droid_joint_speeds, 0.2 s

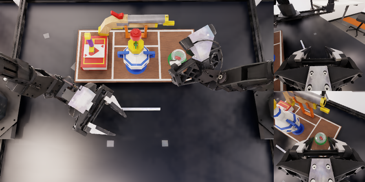R joints -6 4 51 -85 35 126, 158 -135 65, 61 37 -70, 52 -86 -1, 60. L joints 10 21 54 -133 54 167, -49 60 44, -45 -78 -42, -87 50 1, 57. Camera -131 -2 693, 27 1 -96, 0 -100 -1

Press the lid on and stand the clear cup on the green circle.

[0.09, -0.13, 0.03, 0.21, 0.07, -0.18, 0.00, 0.00, 0.00, 0.00, 0.00, -0.01, 0.00, 0.04]
